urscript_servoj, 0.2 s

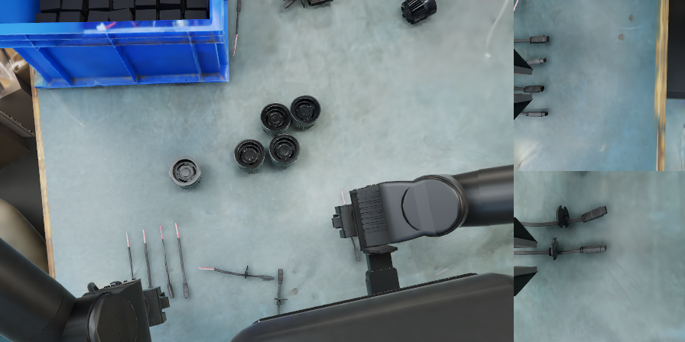R joints -52 -45 110 -106 59 -2 56, 263 -149 38, 14 1 -99, 2 100 1, 19. L joints -90 24 -174 -129 -31 41 -24, 184 236 64, 10 0 -99, -3 100 0, 19. Camera 164 47 955, 24 -5 -97, -19 -98 0
servoj([-0.9076, -0.7940, 1.9131, -1.8537, 1.0241, -0.0366, 0.9860]) # right
rq_move(209) # right
servoj([-1.5709, 0.4143, -3.0374, -2.2578, -0.5453, 0.7103, -0.4258]) # left
rq_move(210) # left

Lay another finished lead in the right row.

servoj([-0.9586, -0.7539, 1.9030, -1.9064, 1.0656, -0.1690, 0.9992]) # right
rq_move(208) # right
rq_move(207) # left
